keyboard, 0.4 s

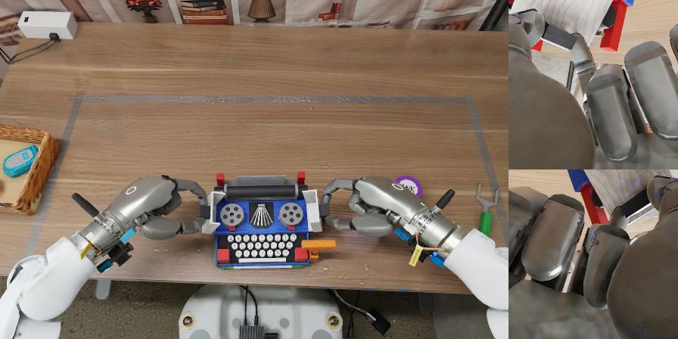R 136 653 231, -64 77 -2, 4 0 -100, 22, tips -60 -147 229, -58 -179 230, -30 -138 134, -6 -138 134, 8 -149 123. L -102 652 227, 64 77 0, 0 0 100, 22, tips -63 149 219, -63 182 221, -35 150 122, -17 156 123, 5 158 114. Camera 778, -1 90 44, 100 1 0

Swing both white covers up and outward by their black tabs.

R> d22 f19 j8 x5 L> a22 f19 l9 x5
